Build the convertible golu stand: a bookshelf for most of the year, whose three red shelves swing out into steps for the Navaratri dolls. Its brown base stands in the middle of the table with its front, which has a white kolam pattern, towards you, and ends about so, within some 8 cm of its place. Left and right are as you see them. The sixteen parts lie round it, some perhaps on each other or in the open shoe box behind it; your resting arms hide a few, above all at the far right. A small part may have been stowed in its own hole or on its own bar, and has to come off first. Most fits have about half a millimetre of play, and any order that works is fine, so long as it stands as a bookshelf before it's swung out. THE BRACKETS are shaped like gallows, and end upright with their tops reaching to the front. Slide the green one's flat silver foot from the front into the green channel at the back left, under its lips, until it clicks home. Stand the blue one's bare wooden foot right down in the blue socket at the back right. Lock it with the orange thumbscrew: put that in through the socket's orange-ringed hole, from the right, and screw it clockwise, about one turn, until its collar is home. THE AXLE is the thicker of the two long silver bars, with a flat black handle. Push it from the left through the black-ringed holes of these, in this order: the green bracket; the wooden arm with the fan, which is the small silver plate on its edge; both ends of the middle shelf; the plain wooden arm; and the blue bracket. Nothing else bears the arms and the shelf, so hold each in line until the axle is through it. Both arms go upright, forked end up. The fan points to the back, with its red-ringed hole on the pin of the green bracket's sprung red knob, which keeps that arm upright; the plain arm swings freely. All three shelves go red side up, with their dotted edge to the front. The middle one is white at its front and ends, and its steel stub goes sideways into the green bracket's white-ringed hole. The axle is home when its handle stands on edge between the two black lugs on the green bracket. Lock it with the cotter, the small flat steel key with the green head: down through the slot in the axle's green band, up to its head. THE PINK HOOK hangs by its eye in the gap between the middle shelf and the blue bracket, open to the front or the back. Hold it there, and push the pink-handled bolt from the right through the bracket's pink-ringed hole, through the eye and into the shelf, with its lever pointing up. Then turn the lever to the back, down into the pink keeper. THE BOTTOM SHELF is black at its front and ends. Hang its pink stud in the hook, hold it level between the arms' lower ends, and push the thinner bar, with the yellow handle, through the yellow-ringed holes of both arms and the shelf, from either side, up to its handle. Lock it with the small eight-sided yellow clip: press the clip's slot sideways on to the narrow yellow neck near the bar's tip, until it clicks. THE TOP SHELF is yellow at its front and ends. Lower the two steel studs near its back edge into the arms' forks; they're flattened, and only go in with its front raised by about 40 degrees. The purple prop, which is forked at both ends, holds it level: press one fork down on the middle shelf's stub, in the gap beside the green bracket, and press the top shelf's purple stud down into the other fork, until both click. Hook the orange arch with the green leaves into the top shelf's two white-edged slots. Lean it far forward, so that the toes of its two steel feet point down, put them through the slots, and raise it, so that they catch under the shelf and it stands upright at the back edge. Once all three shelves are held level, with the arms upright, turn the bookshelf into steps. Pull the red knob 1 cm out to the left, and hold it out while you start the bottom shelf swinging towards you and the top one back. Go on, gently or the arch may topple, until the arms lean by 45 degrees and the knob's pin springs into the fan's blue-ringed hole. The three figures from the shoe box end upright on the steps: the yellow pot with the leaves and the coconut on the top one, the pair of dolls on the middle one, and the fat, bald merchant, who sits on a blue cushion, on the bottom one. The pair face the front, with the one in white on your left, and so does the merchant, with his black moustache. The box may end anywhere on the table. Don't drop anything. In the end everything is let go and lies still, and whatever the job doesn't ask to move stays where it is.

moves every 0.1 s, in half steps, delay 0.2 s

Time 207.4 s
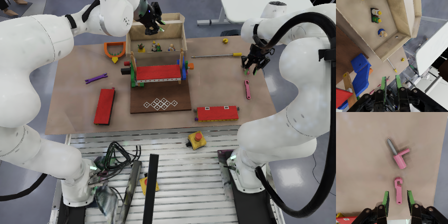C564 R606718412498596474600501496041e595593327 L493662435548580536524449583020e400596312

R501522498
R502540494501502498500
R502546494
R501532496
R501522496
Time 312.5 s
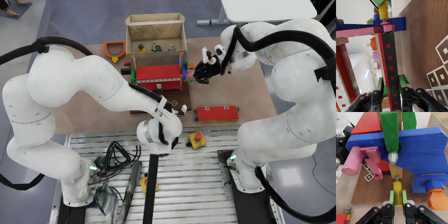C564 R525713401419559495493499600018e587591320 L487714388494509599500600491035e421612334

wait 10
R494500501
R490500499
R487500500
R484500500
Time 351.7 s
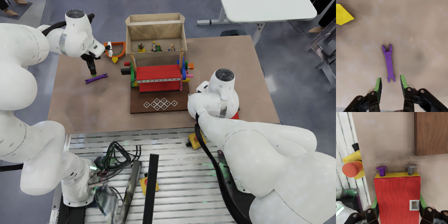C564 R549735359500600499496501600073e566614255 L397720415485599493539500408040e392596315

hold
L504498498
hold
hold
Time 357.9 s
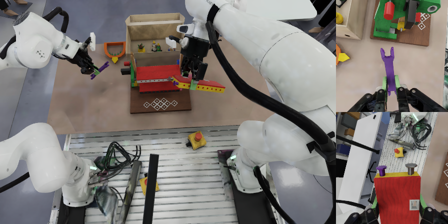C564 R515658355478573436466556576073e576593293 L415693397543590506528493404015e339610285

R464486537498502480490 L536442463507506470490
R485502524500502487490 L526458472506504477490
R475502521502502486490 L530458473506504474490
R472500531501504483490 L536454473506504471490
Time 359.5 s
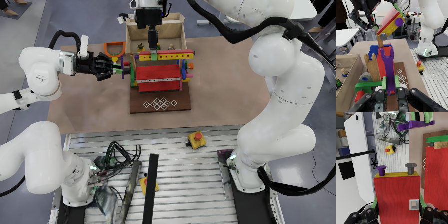C564 R485652382503577436494564576073e574607352 L452671383594532508510497401015e312649291

R475506521 L547506500504504477490
R478512520 L546502502504504480490
R487508513 L523500504502502491490
R488502511 L504498501
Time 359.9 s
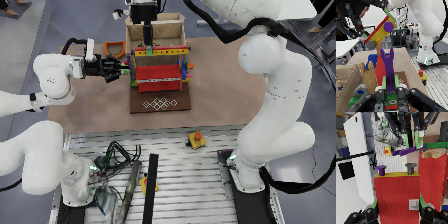C564 R481652386503577436494564577073e569613358 L460672383598519507507499400015e310657302

R484506513 L496498499
R482510516 L498500496
R484510513
R488506511
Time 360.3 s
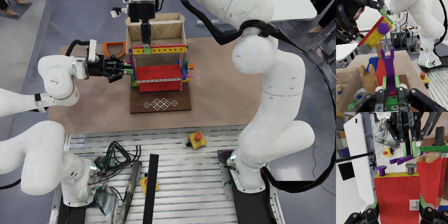C564 R478652388503577436494564577073e566617360 L462672384598517507507499400015e310660306

R488504511
R485508511
R488510508
R492508504
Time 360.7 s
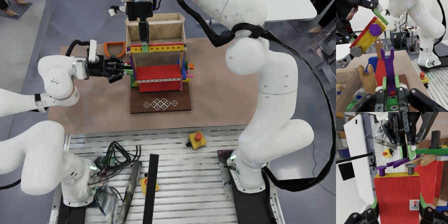C564 R476652390503577436494564577073e562621362 L462672384598517506506499400015e310660306

R497506500
R497508500
R497508500
R497508500
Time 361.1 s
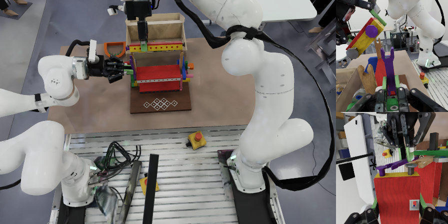C564 R476652391503577436494564577073e559623363 L462672384598517506506499400015e310660306

R497506500
R497504500
hold
hold
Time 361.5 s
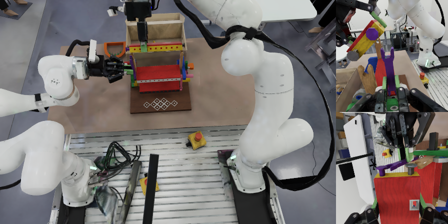C564 R475652391503577436495564577073e559624363 L462672384598517506506499400015e310660306

hold
L499506502
L497512500
L498512499
L498510499501500498490
L498512499
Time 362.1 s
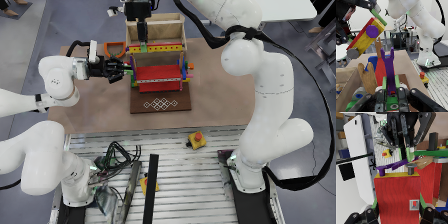C564 R475653391503577436495564577073e559624363 L462673384598517506506499400015e310661306

L497512500
L498512499
L498512499503500500490
L498512499
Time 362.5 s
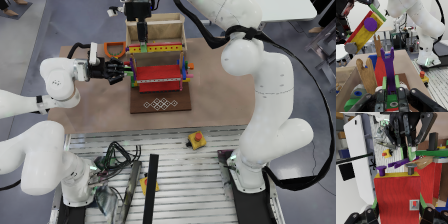C564 R475653391503577436495564577073e559624363 L461675384598516506506499400015e310662306

L498512499
L500514500
L500514500
L500512500e502490501
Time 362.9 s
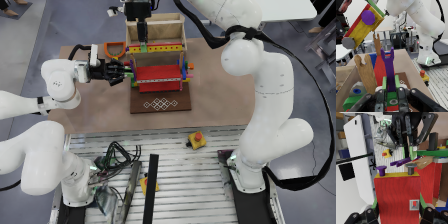C564 R475653391503577436495564577073e559624363 L461678384599516505506500400015e310663306

L500514500e502490501
L500516500
L500512500
L500506500
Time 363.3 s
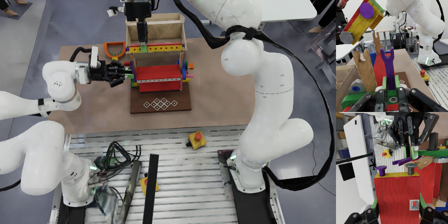C564 R475653391503577436495564577073e559624363 L461680384599515505506500400015e310663306

hold
hold
R499500494
R502500488499496502490
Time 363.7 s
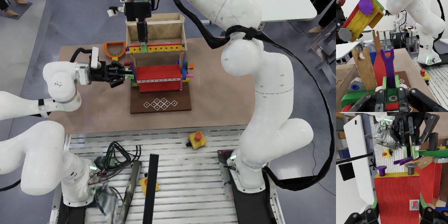C564 R475653391503577436495564577073e559624363 L461680384599516506506500400015e310663306

R502500488
R504504495500498503490
R500510500499500504490
R501510498
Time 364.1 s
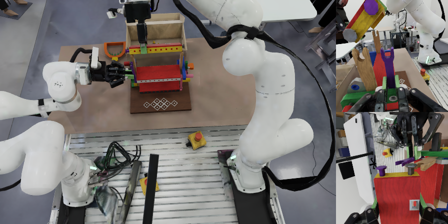C564 R475653390504577436493564576073e560622362 L461680384599516506506500400015e310663306

R503510497
R504510498
R504510498
R501510498501500498490
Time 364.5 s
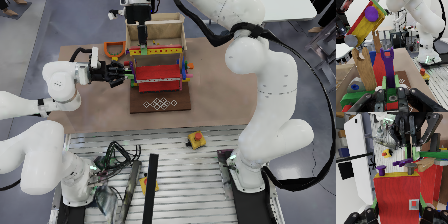C564 R475656390503576436493564576073e562621362 L461680384599516506506500400015e310663306

R500510497
R500510500501500496490
R502510501
R500512500
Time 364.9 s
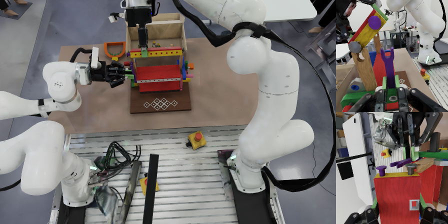C564 R475658389504577436493564576073e563620362 L461680384599516506506500400015e310663306

R500510500
R500512500
R503512500
R503512500
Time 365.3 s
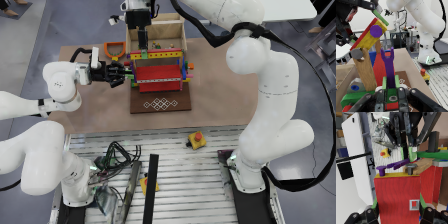C564 R475660389505577436494564576073e563621362 L461680384599516506506500400015e310663306

R503512500
R502510501
R500510500
R503504500
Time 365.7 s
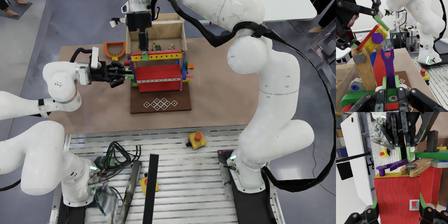C564 R475663389505577436494564576073e564620362 L461680384599516506506500400015e310663306

R503504500
R502504501
hold
hold
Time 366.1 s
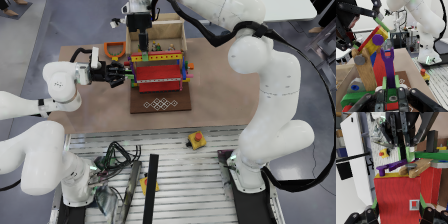C564 R475663389504577436494564576073e564619362 L461680384599516506506500400015e310663306

R500500500
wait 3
R500504500513500500490
R501508498526500501490
R504510498536500501490
R504510498533500501490
R503512500530500502490
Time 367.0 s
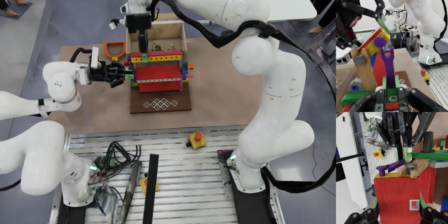C564 R475664389504584445494555583073e566614357 L461680384599516506506500400015e310663306

R500510500531500503490
R502508501530500504490
R502508501527500502490
R502506501522500502490
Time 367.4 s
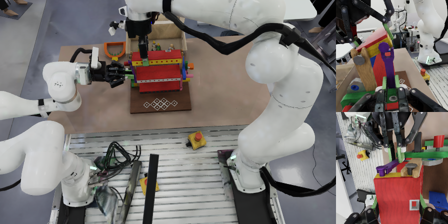C564 R475666390503594466493534594073e571604345 L461680384599516506506500400015e310663306

R500504500517498501490
R502504501516500503490
R500504500516500500490
R500504500517500501490
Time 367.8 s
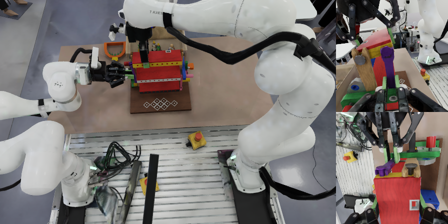C564 R476667390502598480493520598073e573598336 L461680384599516506506500400015e310663306

R499504502517500501490
R500504500516500503490
R502504501516500500490
R502504501516500500490
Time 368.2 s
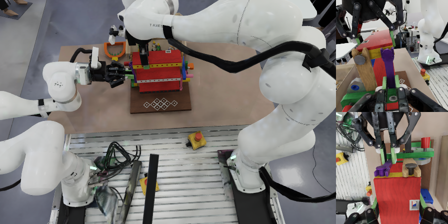C564 R475668390501600492493508599073e574595329 L461680384599516506506500400015e310663306

R500504500516500500490
R498500499507500501490
R500500497497500500490
R500500497494498501490
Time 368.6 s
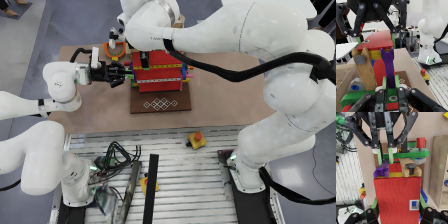C564 R476668391501600502493498600073e575594323 L461680384599516506506500400015e310663306

hold
hold
hold
hold
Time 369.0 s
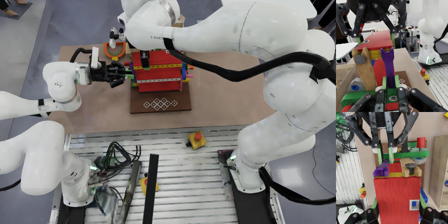C564 R476668391501600501492499600073e575594323 L461680384599516506506500400015e310662306

hold
R498500499 L500502500
R500500500 L500500500
R500500500500500500514 L500500500500500500514
R500500500500500500510 L500500500500500500511
R500500500500500500510 L500500500500500500511
R502500504500500500505
R502500504 L500496500
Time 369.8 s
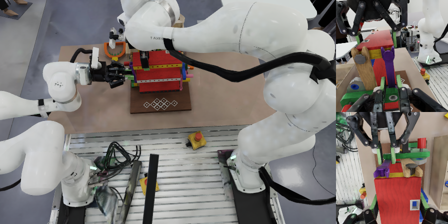C564 R475668390500600500492500600081e575594323 L461681384598516506506500400024e310662306

L500496500
hold
hold
hold
hold
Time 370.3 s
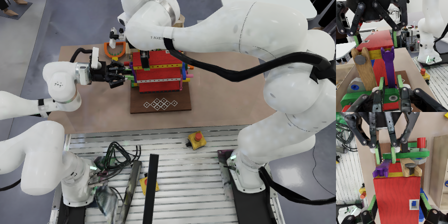C564 R476668391500600500492500600083e575594323 L461681384598516506506501400027e310662305

hold
R500472500 L470494498
R502444501 L442488498
R528426500 L423464508496490505500
R552430500 L426442519489480509500
R565448500 L455434525487478513500
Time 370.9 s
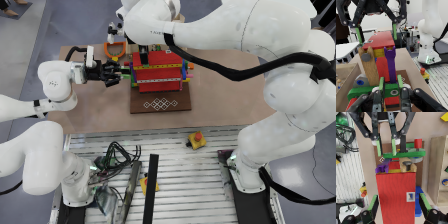C564 R476661391500600501492499600083e575593322 L454678385598516507508500400027e309662299

R562460497 L470446530488480514500
R561470499 L472448531489480509500
R561468502 L468446528489478509500
R562466500 L464448527488478511500
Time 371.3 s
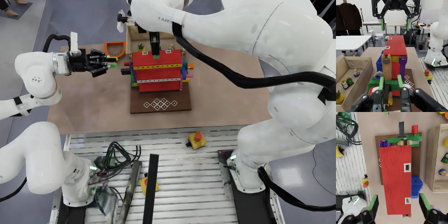C564 R488650392500600501492499600083e577592312 L444666390595524521523493403027e311652285

R562468500 L466448529488480514500
R535482498 L470448530490480512500
R510496498 L469448531488480511500
R495506496 L468452528488480511500
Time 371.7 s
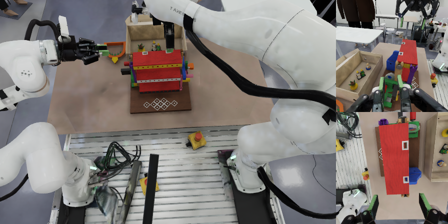C564 R500643392500600501492499600083e579591304 L437654396589532533538488408027e317641277

L465482541486476514504
L464512553483470514500
L474546554486472514500
L482552547490478512500
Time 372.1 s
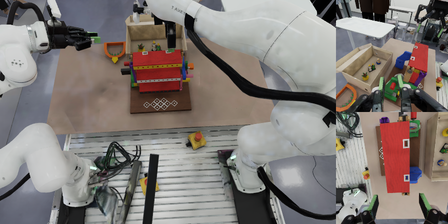C564 R501643392500600501492499600083e579591303 L430647404580542544554484418029e325628272

L484558544489480509500
L482560547489478509500
L483558546489478509500
L482558547488478511500
